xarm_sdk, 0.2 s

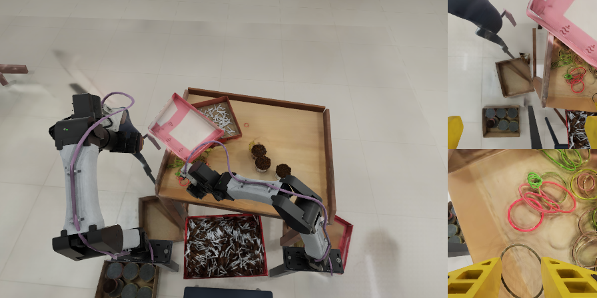R 246 147 47, 31 54 -78, 87 -50 0, 30. L 276 358 296, 45 -1 -89, -1 -100 1, 94. Camera -121 27 957, 51 1 -86, 5 -100 2
right.set_servo_cartesian([246.5, 146.8, 47.4, 180.0, -38.3, 60.1])
right.set_gripper_position(272)
left.set_servo_cartesian([276.1, 357.7, 296.1, 179.5, -26.7, -0.2])
left.set_gripper_position(850)

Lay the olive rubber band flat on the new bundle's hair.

right.set_servo_cartesian([247.0, 144.1, 47.6, 180.2, -38.2, 59.8])
right.set_gripper_position(243)
left.set_servo_cartesian([276.1, 357.6, 296.2, 179.5, -26.7, -0.1])
